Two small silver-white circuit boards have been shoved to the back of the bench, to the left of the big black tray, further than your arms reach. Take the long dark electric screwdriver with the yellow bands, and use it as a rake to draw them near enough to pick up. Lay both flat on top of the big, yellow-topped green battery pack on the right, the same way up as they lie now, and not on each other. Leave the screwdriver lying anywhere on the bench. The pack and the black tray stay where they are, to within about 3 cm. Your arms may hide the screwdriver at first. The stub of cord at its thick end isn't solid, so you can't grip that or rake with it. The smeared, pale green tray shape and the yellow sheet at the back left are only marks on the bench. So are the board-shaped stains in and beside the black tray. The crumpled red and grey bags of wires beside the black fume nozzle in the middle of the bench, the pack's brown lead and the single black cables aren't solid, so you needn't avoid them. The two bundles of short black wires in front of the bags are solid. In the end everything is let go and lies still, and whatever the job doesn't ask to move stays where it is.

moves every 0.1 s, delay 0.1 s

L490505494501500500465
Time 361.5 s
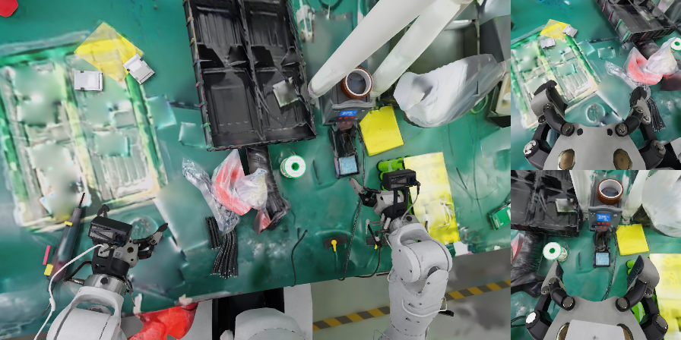C580 R611698259488560579599498517121e629691137 L464691234523556579596500472115e472679111

L480511487502500499465
L472517482501500499475
L470518481501500499493
L470518481502499499500
L469518481
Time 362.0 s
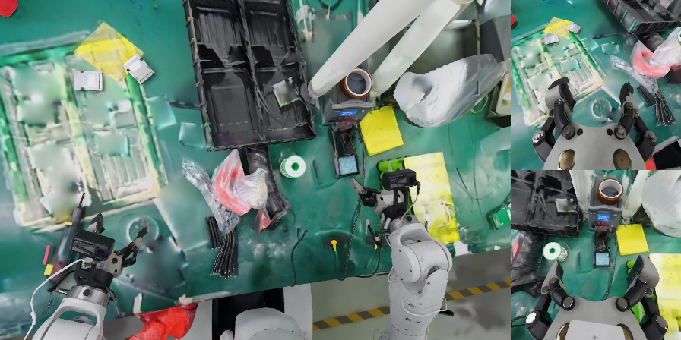C580 R611698259488560579599498517121e629691137 L453697227525553581596500471086e471676106

L469518480501499499500e486483481
L470516481502500499500e480480481
L470520479501501500500
L470519480
L470518481501499499500e486486491
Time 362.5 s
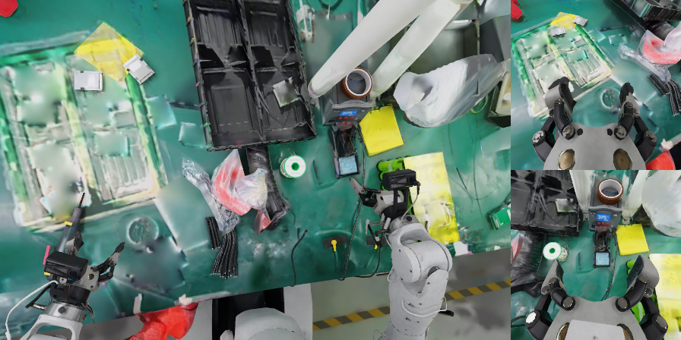C580 R611698259488560579599498517121e629691137 L439705217526549583596500471086e467670099

L470517482502499499500e482484490
L471520479501500500500
L472518480501501499500
L470516482502500499500e481487498
L469516482502500499500e474481498
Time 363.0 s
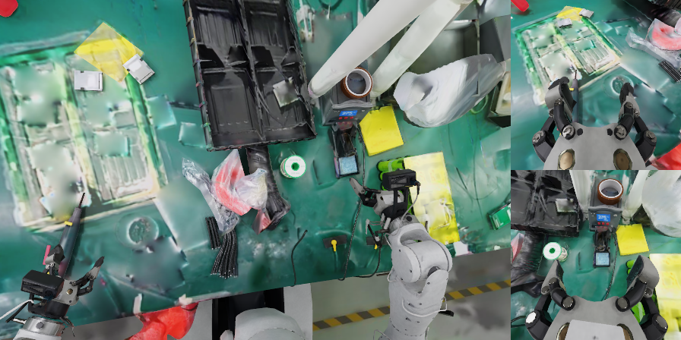C580 R611698259488560579599498517121e629691137 L424712207527543586595500470086e460665098

L472520480501500499500
L472520480
L472518481501500499500e476485506
L474516482502500499500e474483507
L483514487
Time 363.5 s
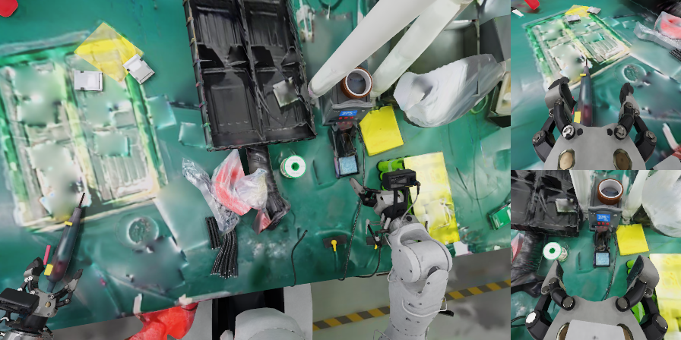C580 R611698259488560579599498517121e629691137 L412719199528539588595501470086e450659099

L487512489
L487508491501501500500e481487508
L486508492e479484509
L490510491
L492508493
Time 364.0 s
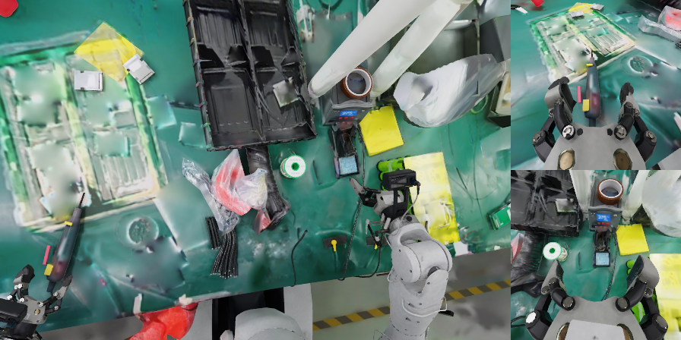C580 R611698259488560579599498517121e629691137 L406723194528539588595500469086e442653102

L493505495500500499500e487489507
L494503497e485487508
L496506494
L496506495
L495504497
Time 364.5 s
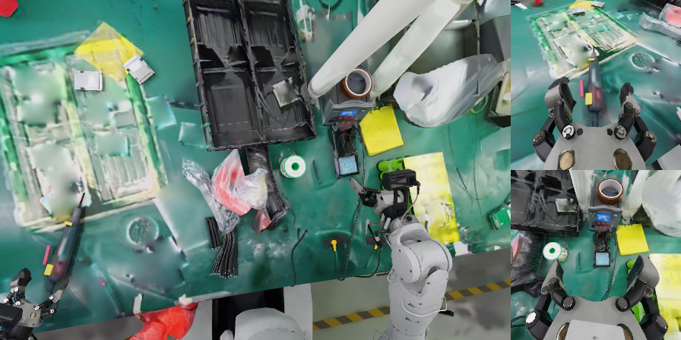C580 R611698259488560579599498517121e629691137 L403725192529538588595500469086e437650105

L496502498501500500500e490491508
L498501499e491491506
L500504496
L500502498
hold
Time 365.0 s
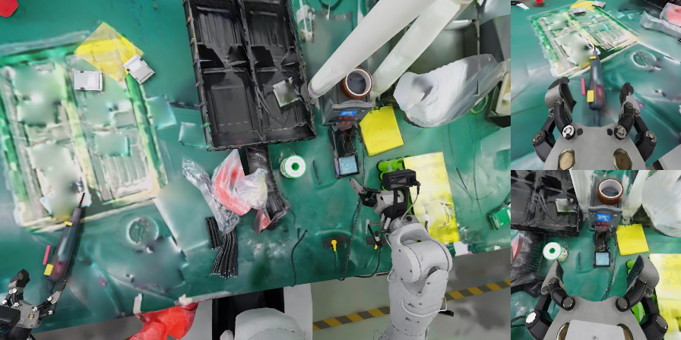C580 R611698259488560579599498517121e629691137 L402725192529537588595500469086e435649107

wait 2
L500508500500499500494
L500516500500499500494
L500522501
L500522502500498500500
L500520502e499509513
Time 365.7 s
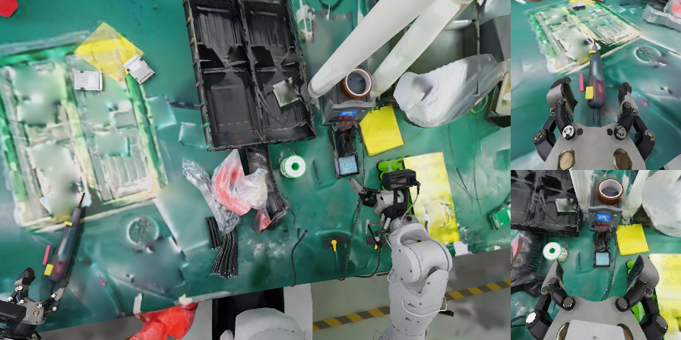C580 R611698259488560579599498517121e629691137 L402733192527538589596500471081e435652110

L500512501e497503510
L500510500
L499509501
L500510501500499500500
L500508501
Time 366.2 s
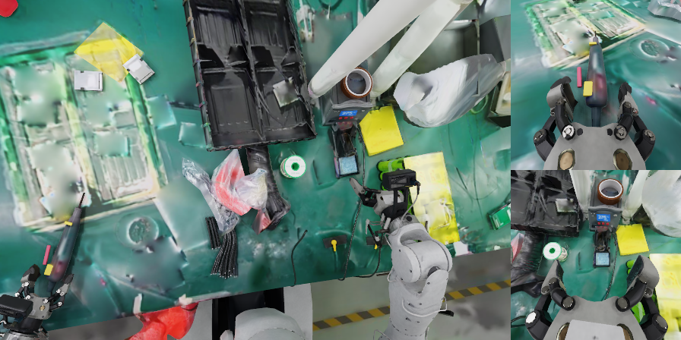C580 R611698259488560579599498517121e629691137 L402738192526538589596500472081e435656115

L500507501
L499506501
L500506501500499500500
L500506501
L500505500
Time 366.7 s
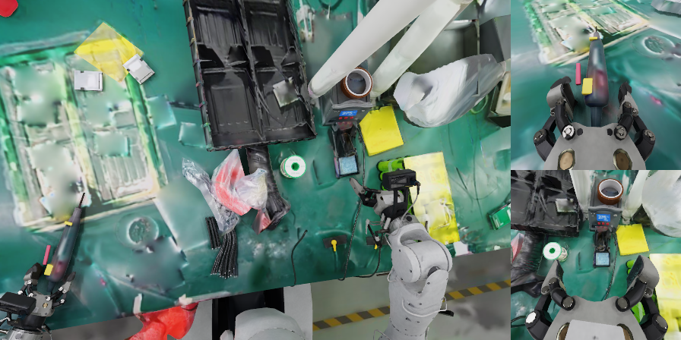C580 R611698259488560579599498517121e629691137 L402742192526538589596500472081e436658117

L500502501501499500460
L500501500501499500460e497497502
L500500500500500500460e497496501
L501502499499501501460
L501502499499500500460
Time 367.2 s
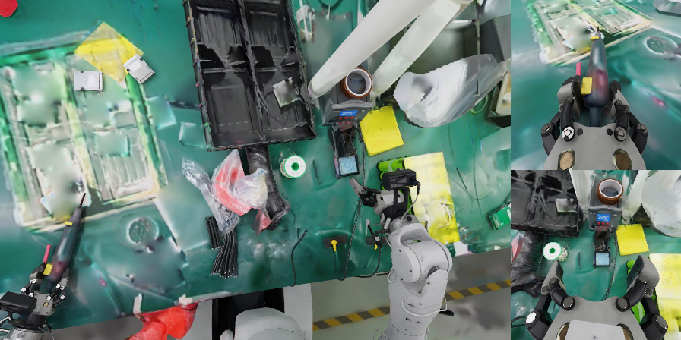C580 R611698259488560579599498517121e629691137 L402742192525537589596500473048e435658118

L501502499500500500460
L501501499500500500460
L501501499
L501502499
L501502499
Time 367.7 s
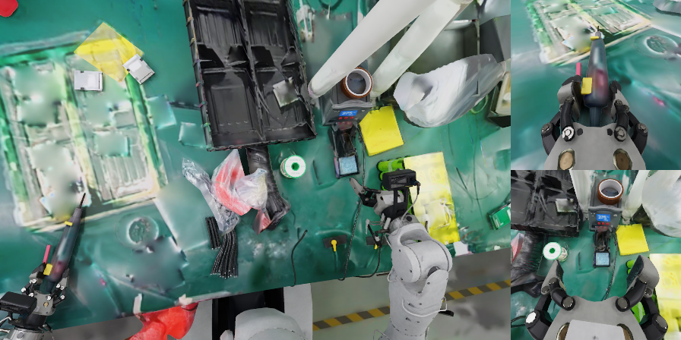C580 R611698259488560579599498517121e629691137 L402742192525537590596500473048e435656115

L501501499
L501501499
L501501499
L501502499
L501502499
L501501499
L501501499
L501501499
L501501499
L501501499
L503489505498498500490
L505476511496496500490
L510459522496495500490
L513449532497494500490
L518458536498496500490
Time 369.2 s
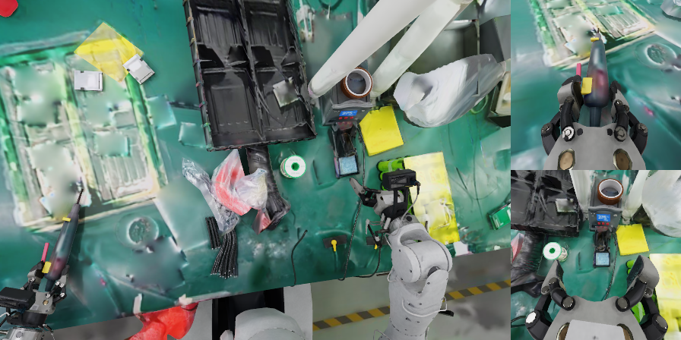C580 R611698259488560579599498517121e629691137 L405730200516547587599498483048e435648106

L520473535498496500490
L520481534498495499490
L513484524
L513485525501498500490
L514488530498496500490
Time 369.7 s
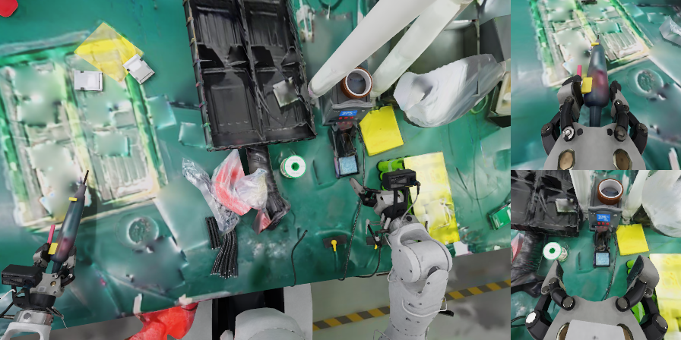C580 R611698259488560579599498517121e629691137 L412726210511552585599497490048e435643102

L521484538499496500490
L515484530
L516486528500498499490
L516488532498496499490
L522483539499496500490
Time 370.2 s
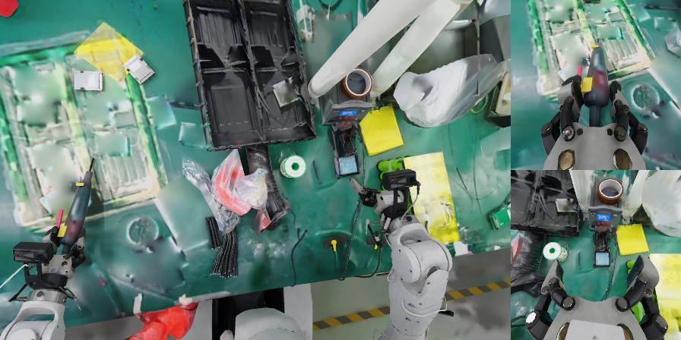C580 R611698259488560579599498517121e629691137 L419723223505557582600495497048e434645106

L516485529
L517486528500498499490
L517488532498496500490
L522483539499496500490
L517485529e499512517
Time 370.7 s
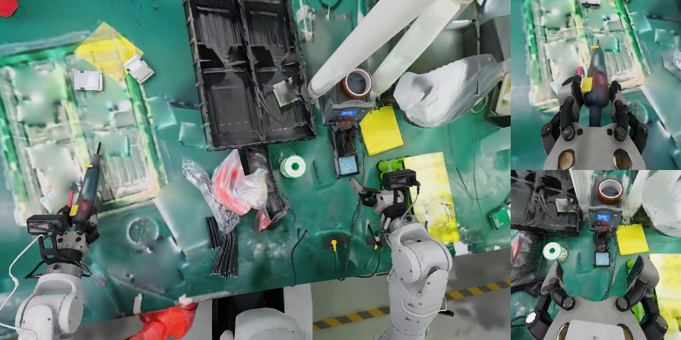C580 R611698259488560579599498517121e629691137 L426720236499562578600496505048e431649114

L516486528500498500490e500513519
L517487532498496500490
L522483539499496500490
L516484529
L515485529500498500490
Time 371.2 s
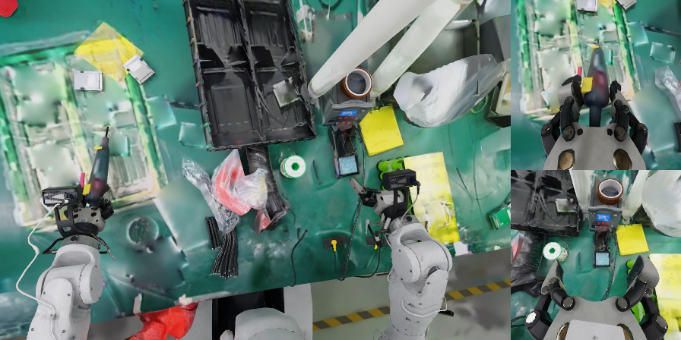C580 R611698259488560579599498517121e629691137 L434716249495566575599495510048e430655126

L516487532498496500490
L520482539499496500490
L513485529
L513485529501497500490
L514487531498495500490
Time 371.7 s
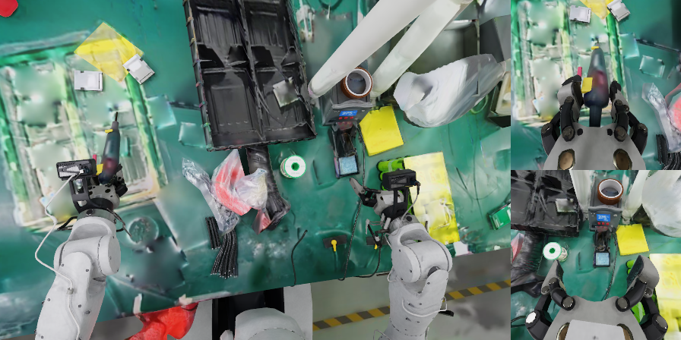C580 R611698259488560579599498517121e629691137 L441714260490571570598496518048e432659140

L520483538498495500490
L513484530501497500490
L514485529501497500490
L514487531498495500490
L520483538498495500490
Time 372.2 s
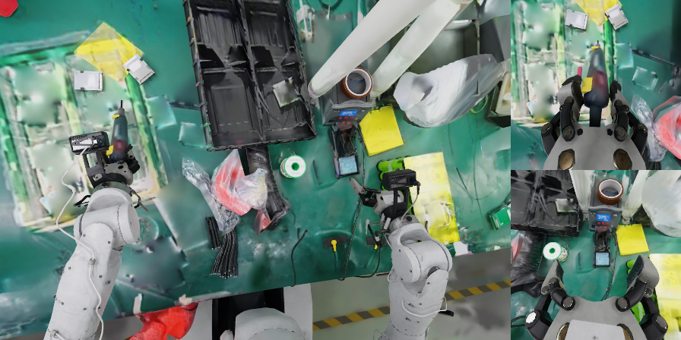C580 R611698259488560579599498517121e629691137 L449712273486576564597497525048e437663156

L513483529501497500490
L513485528500497500490
L514488531498495500490
L519483538498495500490
L512484528500497500490
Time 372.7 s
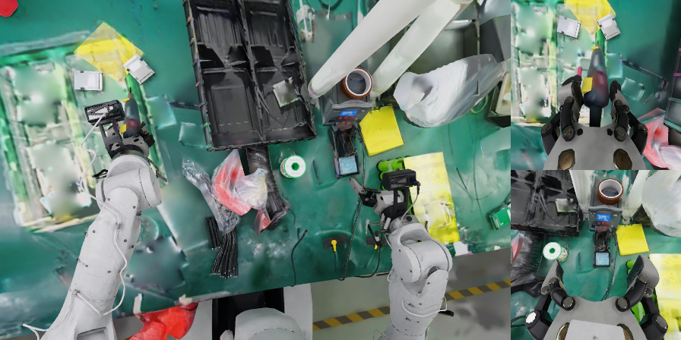C580 R611698259488560579599498517121e629691137 L458708288482579558595499532048e447663176

L511487528500497500490e524497528
L512491531498495500490e531495533
L517489534498496499490
L509488525
L500496520
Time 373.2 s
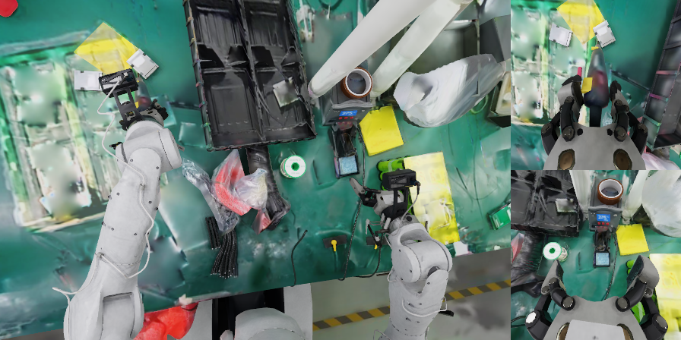C580 R611698259488560579599498517121e629691137 L463706299479582553593500537048e457661188

L495503518501499501490
L496504517
L497502515
L496502511
L495502509
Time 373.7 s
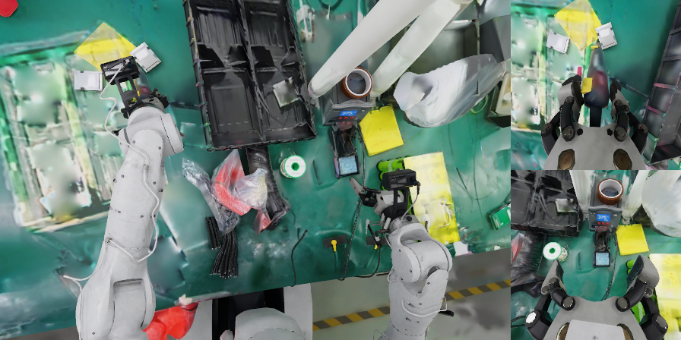C580 R611698259488560579599498517121e629691137 L462710305478582553593501537048e462659193

L496501508
L500500500500500500490
L500500500
L500498501
L499497503
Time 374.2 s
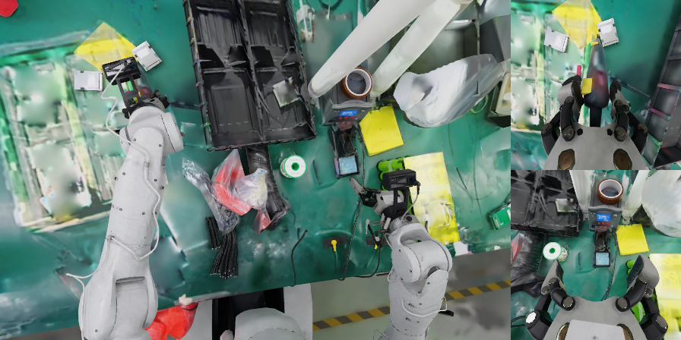C580 R611698259488560579599498517121e629691137 L463712304479583552593501537048e462659193

L499496503
L499496503
L496493501503500500490
L493490498505500501490
L488487500506500501490
L486486504507500501490
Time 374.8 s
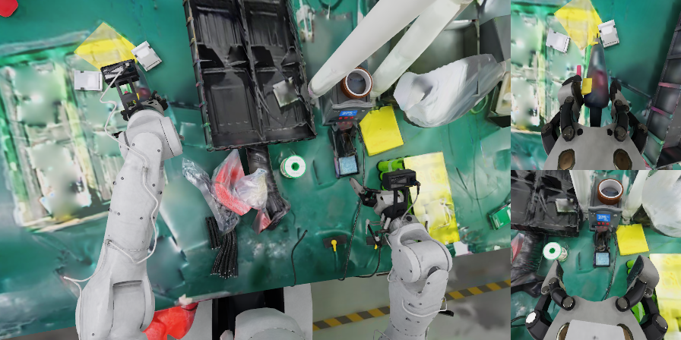C580 R611698259488560579599498517121e629691137 L461710303478580555593501536048e461660191

L487489508506500501490
L491492509504500501490
L494494509
L495493509
L495493509503500500490
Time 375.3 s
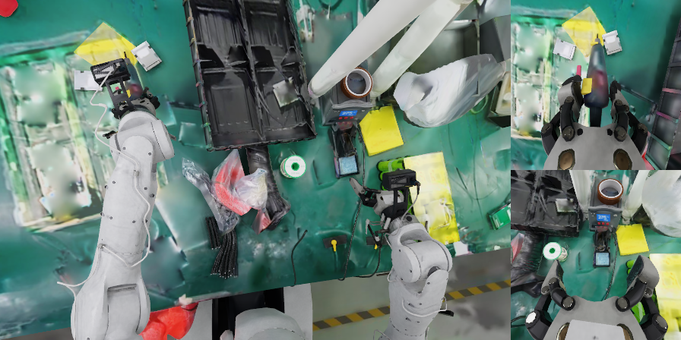C580 R611698259488560579599498517121e629691137 L457709305477578559593501536048e459661190

L495493508503500500490
L495494508503500500490
L496494507
L497493505
L498493504
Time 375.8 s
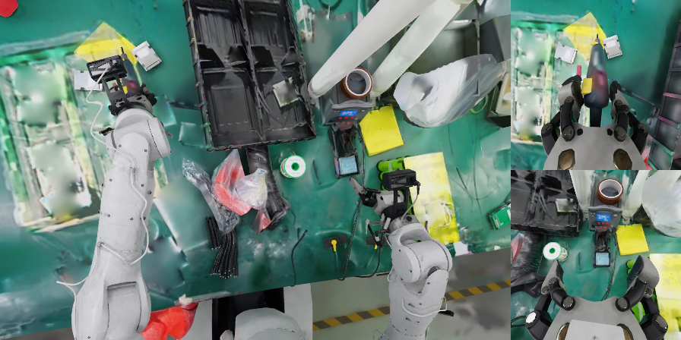C580 R611698259488560579599498517121e629691137 L455709307477576560593500536048e459660191

L499493504
L499493504
L499493504
L499493504
L499495503
L499498502
hold
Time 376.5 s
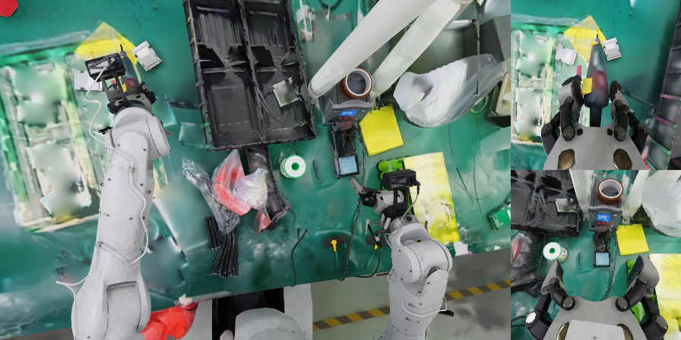C580 R611698259488560579599498517121e629691137 L455707308477575561593500536048e460659192

hold
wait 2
L505501507500502500490
L510504513500504501490
L516507519500505501490
L518510521500506500490
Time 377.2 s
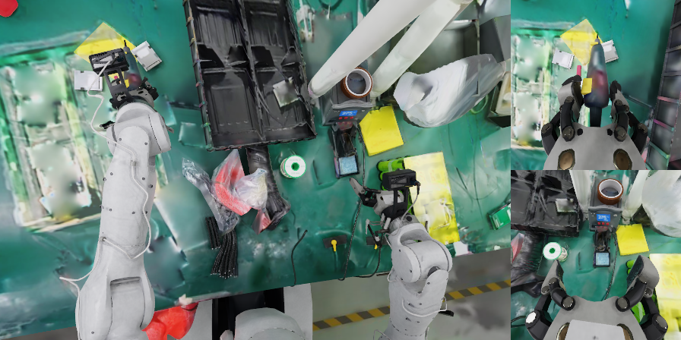C580 R611698259488560579599498517121e629691137 L458709313479575563595500532048e463658194

L514512515500505500490
L508513508
L505516498
L506515493
L507511482
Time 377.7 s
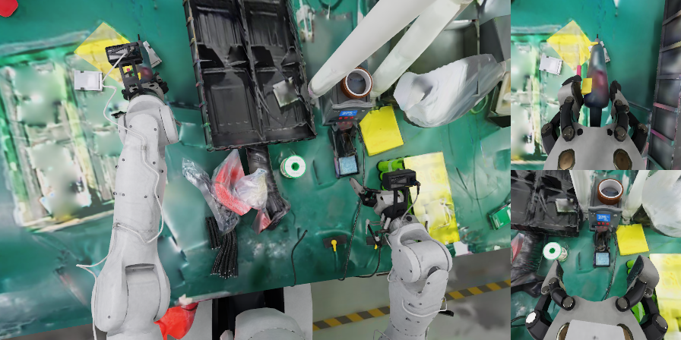C580 R611698259488560579599498517121e629691137 L462715317482575564596500527048e467657197

L510507473
L510505468
L511506467
L510506468
L510506472
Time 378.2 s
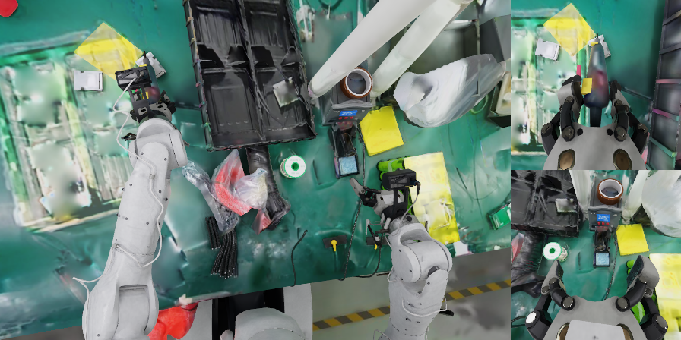C580 R611698259488560579599498517121e629691137 L467716303482575564596499528048e462665187

L508505477
L505505486
L503504488
L503504488
L503504488e499507490
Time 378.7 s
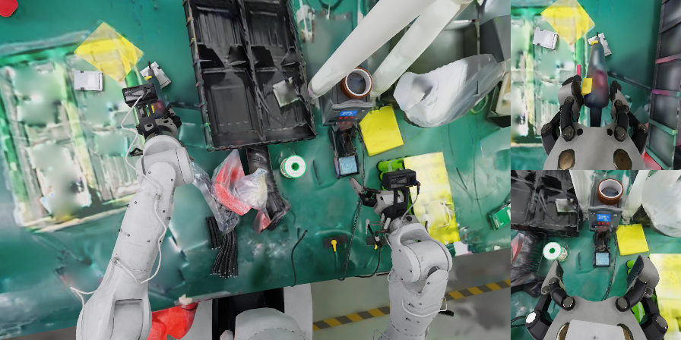C580 R611698259488560579599498517121e629691137 L470717296482575564596499527048e458669181

L503504489e500507491
L503504490
L503504491
L502503492
L502503492
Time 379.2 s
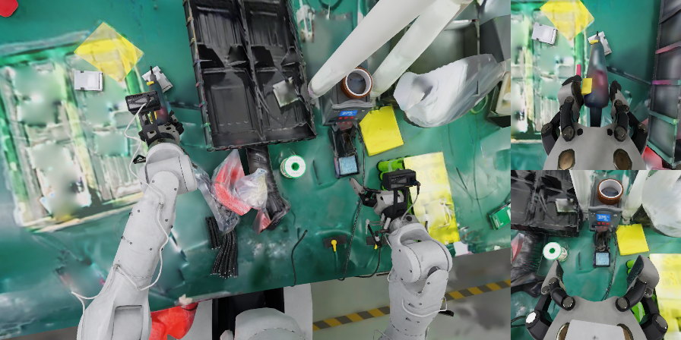C580 R611698259488560579599498517121e629691137 L471717293482575564596500527048e458671178

L501503492
L501503494
L500503497
L500503498
L500503497
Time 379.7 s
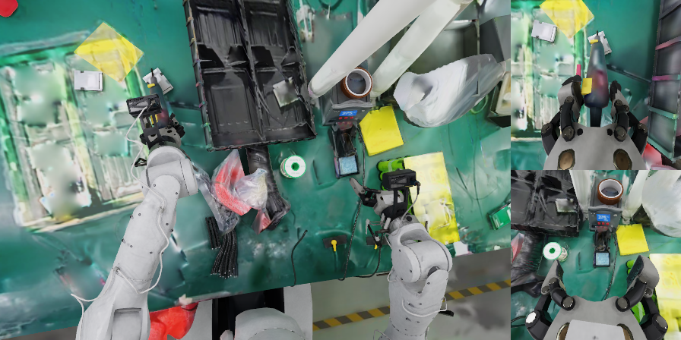C580 R611698259488560579599498517121e629691137 L472717292482575564596500527048e458671176

L500503497
L500503498
L500503498
L500503498
L500503498
L500503498
L500503498
L500503498
L500502498
L500502498
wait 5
L497493502499502500490
L493487504498504500490
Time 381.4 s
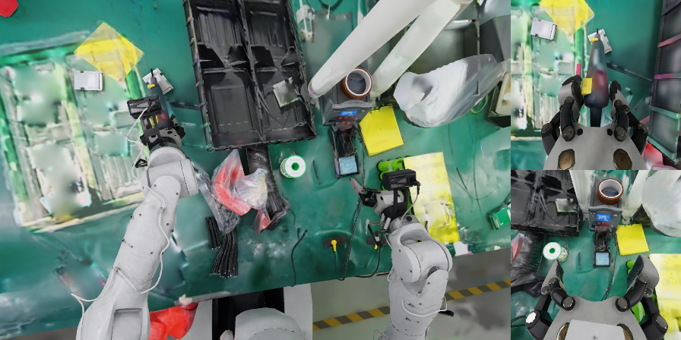C580 R611698259488560579599498517121e629691137 L472718291483576563596500526048e456670177

L489478508497506499490
L488473511497508499490
L487475513498511500490
L488483511499513500490
L489491508499512500490
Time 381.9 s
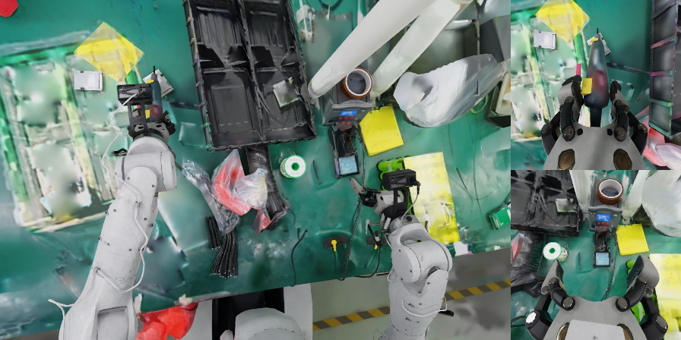C580 R611698259488560579599498517121e629691137 L467710294496581559600500506048e451665180

L490494506500511500490
L493494506500510500490
L494494506500510500490
L494494506500511499490
L494495506501510499490
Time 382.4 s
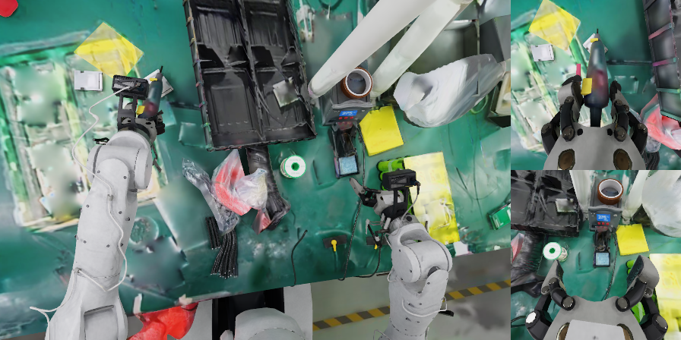C580 R611698259488560579599498517121e629691137 L465710294507582557599500488048e448661181

L495495505501505500490
L498495504
L500496503
L500497503
L500496503
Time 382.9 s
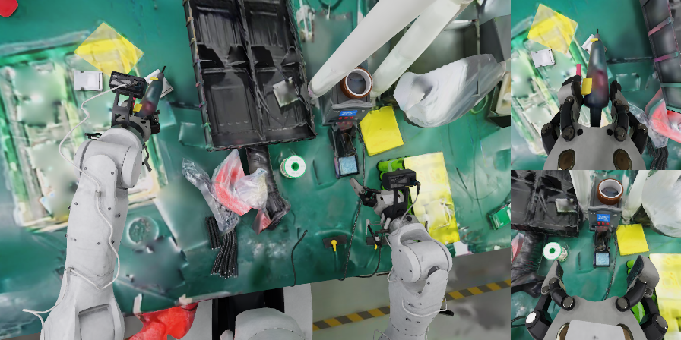C580 R611698259488560579599498517121e629691137 L463710295509582557599500484048e447660181

L501496503
L501496503
L501496503
L501496503
L501497502
L501498501
hold
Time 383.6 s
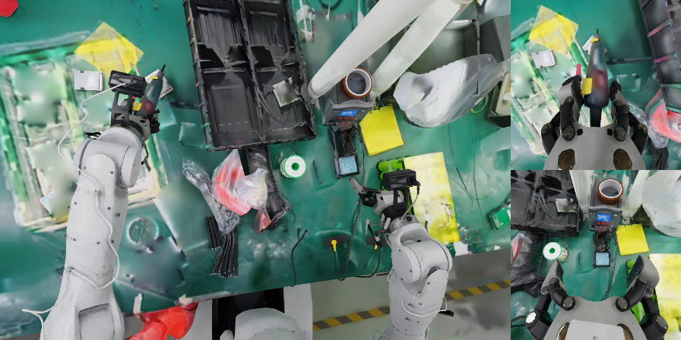C580 R611698259488560579599498517121e629691137 L463709296509581557599500484048e447660181

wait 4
L501503500
L501507499
L500514496
L498519494
L492517485
L487513476
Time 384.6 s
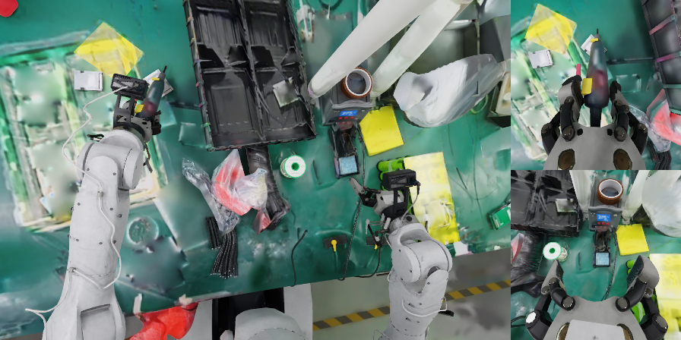C580 R611698259488560579599498517121e629691137 L463714292510581558599500483048e445661177

L481507470
L479505468
L486504479
L488505481
L488505479
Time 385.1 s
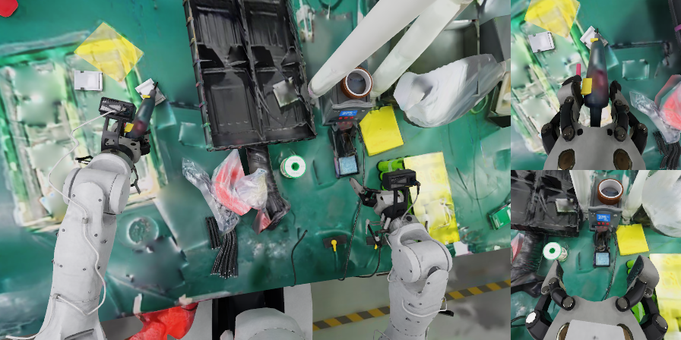C580 R611698259488560579599498517121e629691137 L457715281510581558599500483048e439662167

L485505478
L490504486
L493504488
L493504487e497502488
L491504487e497502488
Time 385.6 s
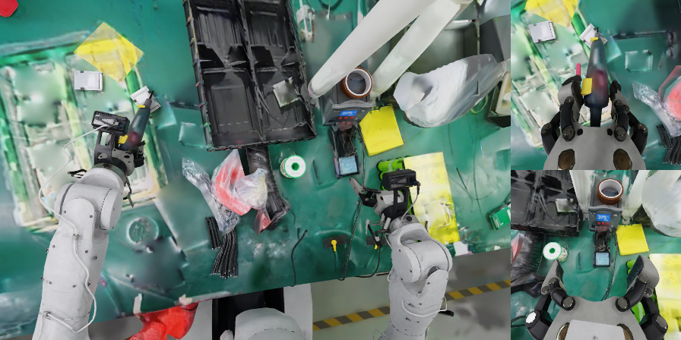C580 R611698259488560579599498517121e629691137 L453716275510581558599500483048e436661161

L493504489
L494504491
L495504492
L495504492
L495504492
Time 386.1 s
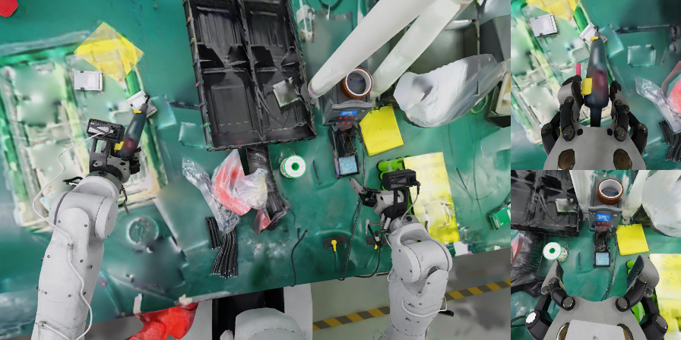C580 R611698259488560579599498517121e629691137 L451716272510581558599500483048e434661157

L495503492
L496503494
L498503496
L498503498
L498503498
